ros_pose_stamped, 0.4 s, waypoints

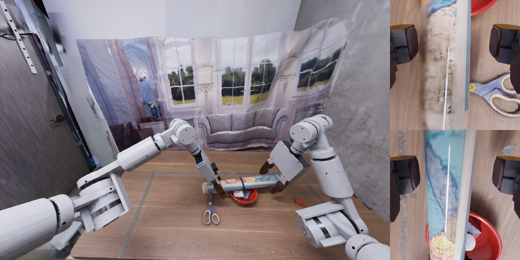R 592 -443 90, 27 3 -96, -95 -13 -27, 101. L 556 -159 91, 5 -49 -87, -99 -12 0, 101. Base. Camera 49 -3 717, 89 -1 -46, -2 -100 0
right_pose: {position: {x: 0.5916, y: -0.4429, z: 0.0903}, orientation: {x: -0.745, y: 0.654, z: -0.092, w: 0.099}}
right_gripper: {position: 0.1010}
left_pose: {position: {x: 0.5564, y: -0.1592, z: 0.0914}, orientation: {x: 0.723, y: -0.642, z: 0.189, w: 0.170}}
left_gripper: {position: 0.1012}
base: {forward: 0.0000, left: 0.0000, turn_left: 0.000}

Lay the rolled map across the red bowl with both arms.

right_pose: {position: {x: 0.5909, y: -0.4714, z: 0.1584}, orientation: {x: -0.743, y: 0.655, z: -0.094, w: 0.101}}
right_gripper: {position: 0.1008}
left_pose: {position: {x: 0.5476, y: -0.1313, z: 0.1602}, orientation: {x: 0.723, y: -0.642, z: 0.190, w: 0.171}}
left_gripper: {position: 0.1013}
